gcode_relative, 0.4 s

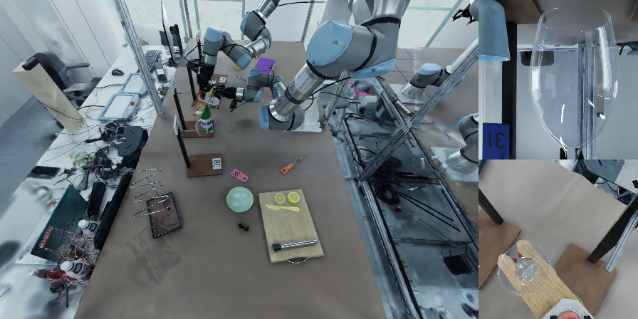R 632 133 285, 26 21 -94, 63 -78 0, 27. L 613 -19 202, 98 -18 0, 18 98 0, 11. Camera 403 1107 996, 1 -59 -80, -100 -4 2

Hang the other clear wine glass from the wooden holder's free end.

T1 G91 G1 X0.0 Y0.0 Z0.0 A0.0 B0.0 C0.0 S0.0
T2 G91 G1 X2.2 Y16.4 Z5.1 A0.0 B0.0 C0.0 S0.0
